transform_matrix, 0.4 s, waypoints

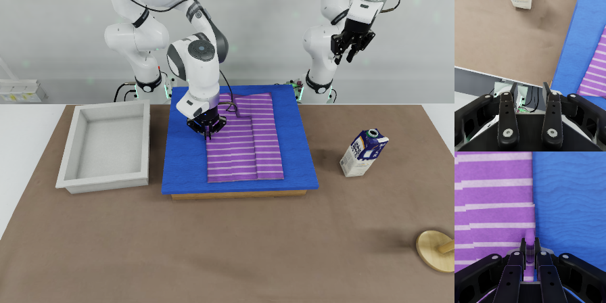R 439 -105 122, 1 0 -100, 3 -100 0, 12. L 274 345 319, 0 -1 -100, 25 -97 0, 42. Camera 1051 -45 882, -58 1 -81, 0 100 1
right matrix: 0.999 0.031 0.008 0.439 0.031 -1.000 0.001 -0.105 0.008 -0.001 -1.000 0.122; gripper: 0.012
left matrix: 0.967 0.253 -0.001 0.274 0.253 -0.967 -0.005 0.345 -0.003 0.005 -1.000 0.319; gripper: 0.042

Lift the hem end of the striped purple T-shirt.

right matrix: 1.000 0.030 0.003 0.435 0.031 -0.999 -0.042 -0.077 0.002 0.042 -0.999 0.193; gripper: 0.000
left matrix: 0.968 0.253 -0.002 0.274 0.253 -0.968 -0.005 0.345 -0.003 0.005 -1.000 0.319
